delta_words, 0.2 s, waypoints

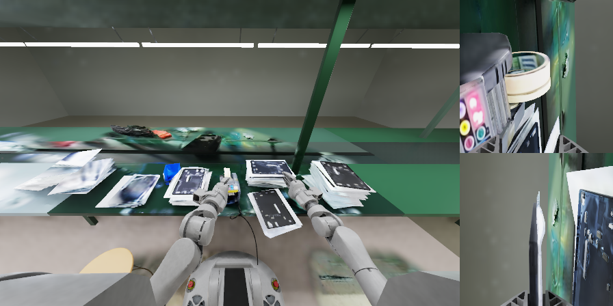R 332 510 624, -14 7 99, 2 100 -6, 9. L -11 482 520, 25 33 91, 8 -95 32, 38. Base. Camera 672, 0 50 87, 100 0 0

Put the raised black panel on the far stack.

R right 7 down 6 away 20 tipaway 1 close 9 L left 30 away 11 tipnear 4 ccw 5 tipleft 1 open 1 B500500500
